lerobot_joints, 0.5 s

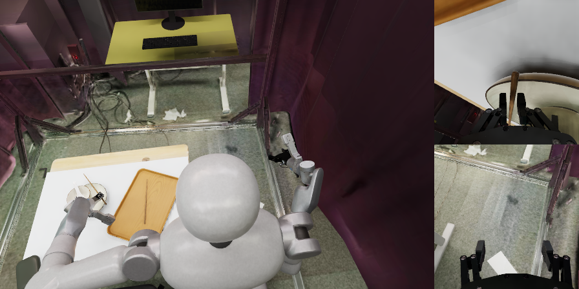R joints -2 9 25 -116 -27 53 61, 462 -329 162, 77 22 -60, 27 -96 -1, 69. L joints 36 79 -8 -83 60 -25 -14, 378 583 45, 55 4 -83, -58 74 -34, 13. Camera -161 12 1260, 54 -4 -84, -11 -99 -2
{"right_j1.pos": -2.3, "right_j2.pos": 9.2, "right_j3.pos": 25.5, "right_j4.pos": -115.5, "right_j5.pos": -26.9, "right_j6.pos": 52.8, "right_j7.pos": 61.3, "right_grip.pos": 100, "left_j1.pos": 36.0, "left_j2.pos": 78.6, "left_j3.pos": -8.3, "left_j4.pos": -82.7, "left_j5.pos": 60.4, "left_j6.pos": -25.3, "left_j7.pos": -14.2, "left_grip.pos": 18}

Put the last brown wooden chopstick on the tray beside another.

{"right_j1.pos": -2.3, "right_j2.pos": 9.2, "right_j3.pos": 25.5, "right_j4.pos": -115.5, "right_j5.pos": -26.9, "right_j6.pos": 52.8, "right_j7.pos": 61.3, "right_grip.pos": 100, "left_j1.pos": 27.6, "left_j2.pos": 78.1, "left_j3.pos": 0.2, "left_j4.pos": -80.8, "left_j5.pos": 61.4, "left_j6.pos": -25.0, "left_j7.pos": -13.7, "left_grip.pos": 0}
